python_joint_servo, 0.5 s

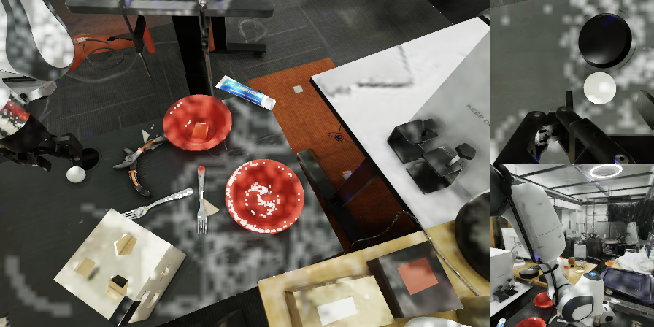R joints -29 56 6 -104 -14 160 -24, 565 -217 69, 0 0 -100, -16 99 0, 66. Camera 834 207 624, -45 0 -89, -2 100 0
arm.servo_j([-0.497, 0.976, 0.100, -1.813, -0.238, 2.796, -0.418])
arm.gripper.move(0.066)

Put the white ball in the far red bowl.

arm.servo_j([-0.488, 1.000, 0.098, -1.794, -0.241, 2.800, -0.410])
